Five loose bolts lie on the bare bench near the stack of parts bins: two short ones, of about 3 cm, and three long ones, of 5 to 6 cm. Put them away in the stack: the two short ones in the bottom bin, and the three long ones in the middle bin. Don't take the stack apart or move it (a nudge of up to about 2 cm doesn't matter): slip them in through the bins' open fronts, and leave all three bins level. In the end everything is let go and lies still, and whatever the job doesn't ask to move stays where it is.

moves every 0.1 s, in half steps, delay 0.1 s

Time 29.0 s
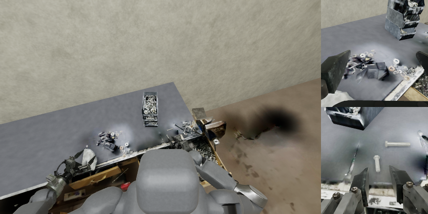C552 R515781399458553573586499550031e618745286 L395735351539525589592496460088e386646230

hold
R494512509
R490524519502502502500
R486528520
R487530516e495496528
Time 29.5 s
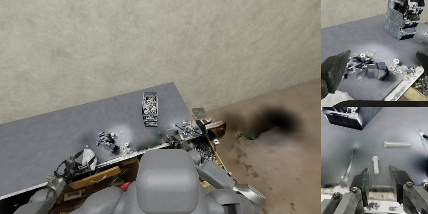C552 R514784401458552574587500550031e617746288 L395736351539525589592496460088e386646230

R489522514500500500487e500490531
R494518511500500498487
R495510505500500500482
R496508499498498500488
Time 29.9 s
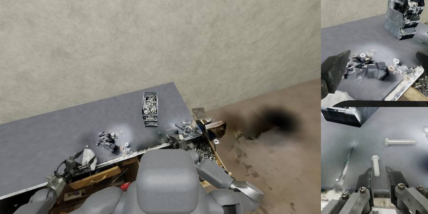C552 R513787404458552575587500549019e616745291 L395736351539525589592496460088e386646230

R496508497498498500485e506490511
R498506498498500500490e506492509
R500506498500500498495
R501506496500500498495
